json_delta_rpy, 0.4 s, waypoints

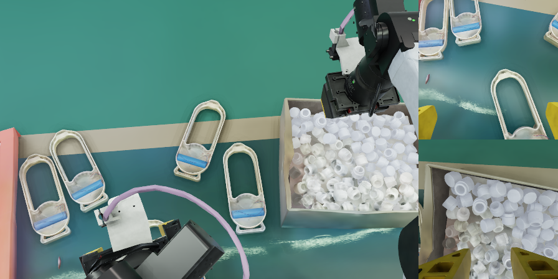R 416 -241 163, 18 2 -98, 9 -100 0, 32. L 218 127 148, 60 24 -77, 31 -95 -5, 90. Camera 57 24 806, 44 -4 -90, -9 -100 0

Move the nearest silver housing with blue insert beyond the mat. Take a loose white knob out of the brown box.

{"right": {"position": {"x": 28.2, "y": 11.5, "z": -50.9}, "rotation": {"roll": -0.6, "pitch": 9.6, "yaw": 2.0}}, "left": {"position": {"x": -12.5, "y": -36.9, "z": -46.2}, "rotation": {"roll": 0.3, "pitch": -8.0, "yaw": 11.1}, "grip": 0.90}}
